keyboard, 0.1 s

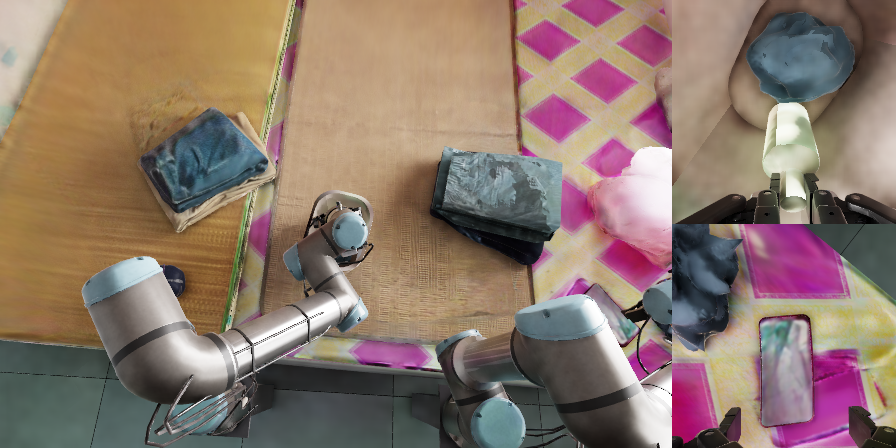R 772 1114 189, 0 100 0, -81 0 -58, 87. L -6 1137 448, -13 87 48, -97 0 -26, 22. Camera 1253, 0 94 34, 100 0 0

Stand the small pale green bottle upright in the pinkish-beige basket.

L> f1 x22
